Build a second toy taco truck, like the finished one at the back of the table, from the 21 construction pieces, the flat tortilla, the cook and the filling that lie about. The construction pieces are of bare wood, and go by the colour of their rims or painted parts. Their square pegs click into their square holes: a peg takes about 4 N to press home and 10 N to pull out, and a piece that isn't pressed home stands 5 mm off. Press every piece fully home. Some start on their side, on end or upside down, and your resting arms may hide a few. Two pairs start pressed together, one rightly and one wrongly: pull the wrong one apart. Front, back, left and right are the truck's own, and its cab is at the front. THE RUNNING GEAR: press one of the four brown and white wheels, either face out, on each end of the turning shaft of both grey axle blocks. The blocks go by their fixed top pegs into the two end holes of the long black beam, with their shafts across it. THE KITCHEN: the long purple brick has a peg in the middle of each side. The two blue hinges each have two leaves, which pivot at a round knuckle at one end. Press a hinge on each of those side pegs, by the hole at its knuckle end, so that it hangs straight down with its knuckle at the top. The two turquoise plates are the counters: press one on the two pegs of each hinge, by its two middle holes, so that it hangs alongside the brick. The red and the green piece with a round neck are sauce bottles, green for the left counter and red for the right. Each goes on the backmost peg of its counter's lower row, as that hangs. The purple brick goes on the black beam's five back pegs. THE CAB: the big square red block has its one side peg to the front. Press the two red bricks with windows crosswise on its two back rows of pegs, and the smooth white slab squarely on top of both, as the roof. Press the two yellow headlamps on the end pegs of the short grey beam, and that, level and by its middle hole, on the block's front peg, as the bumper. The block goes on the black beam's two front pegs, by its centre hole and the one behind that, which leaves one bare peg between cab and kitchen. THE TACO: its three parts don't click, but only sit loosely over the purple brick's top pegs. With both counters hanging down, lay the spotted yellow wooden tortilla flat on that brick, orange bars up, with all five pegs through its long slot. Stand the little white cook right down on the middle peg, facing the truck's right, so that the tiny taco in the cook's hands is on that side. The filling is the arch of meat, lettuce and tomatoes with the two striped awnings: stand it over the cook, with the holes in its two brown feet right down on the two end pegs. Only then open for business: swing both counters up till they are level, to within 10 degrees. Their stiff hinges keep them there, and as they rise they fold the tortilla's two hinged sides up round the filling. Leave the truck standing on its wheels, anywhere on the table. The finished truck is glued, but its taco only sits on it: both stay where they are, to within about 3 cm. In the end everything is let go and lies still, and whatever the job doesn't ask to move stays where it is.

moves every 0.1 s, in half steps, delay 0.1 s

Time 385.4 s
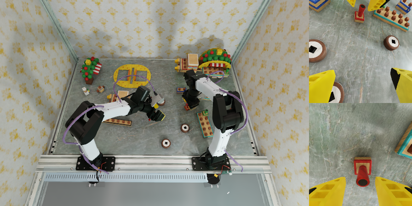C561 R555728375499600502543503410043 L512719358575566509540466415082

R501536493492498497500
R501530493492498497500
R501528493491500499500
R501528491490500498500
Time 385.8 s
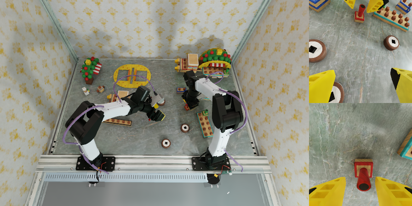C561 R555729375499600503543503410043 L512719358575566509540466415082

R501528491490500498500
R501524491493500499500
R500514494
R499504498
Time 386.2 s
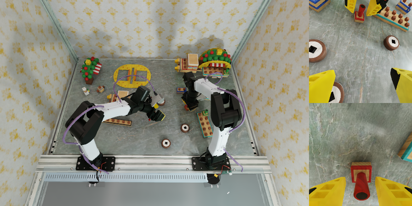C561 R555732374500600499543499410043 L512719358575566509540466415082

hold
hold
R498500501500500500460
R498500501500500500460
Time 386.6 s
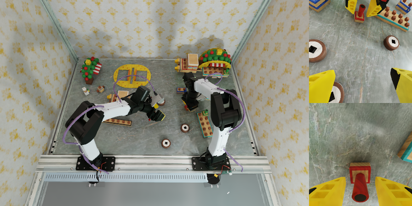C561 R555733374500600499543499410032 L512719358575566509540466415082

R498500501500500500480
R500500500500500500486
R500500500500500500486
R500500500500500500486
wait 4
R500486500 L527506512513502501500
R500472500 L554510525526506500500
R500470500 L559512527529506501500
